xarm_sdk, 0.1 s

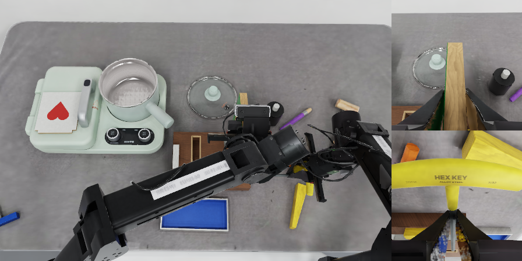R 263 -254 71, 0 46 -89, -100 -1 -1, 6. L 345 -114 214, 84 0 -54, 1 -100 0, 18. Camera 8 12 849, 44 -2 -90, 1 -100 3
right.set_servo_cartesian([263.0, -254.3, 70.6, -179.4, 27.2, -89.1])
right.set_gripper_position(60)
left.set_servo_cartesian([345.3, -114.0, 213.7, 179.8, -57.0, 0.5])
left.set_gripper_position(176)

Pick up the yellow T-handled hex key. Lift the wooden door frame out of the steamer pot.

right.set_servo_cartesian([262.9, -254.3, 70.4, -179.5, 27.2, -89.1])
right.set_gripper_position(0)
left.set_servo_cartesian([334.4, -122.3, 206.3, 180.7, -59.0, 0.3])
left.set_gripper_position(0)
